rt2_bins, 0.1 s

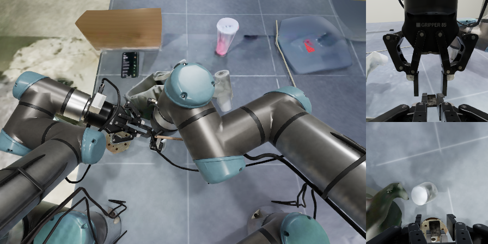R 270 83 184, 6 30 -95, -98 22 0, 42. L 275 114 185, -20 -84 -50, -97 23 0, 18. Camera 72 2 749, 38 0 -92, 1 -100 0

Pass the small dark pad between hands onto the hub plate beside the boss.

0 127 124 130 128 128 128 99 128 128 128 128 128 128 255
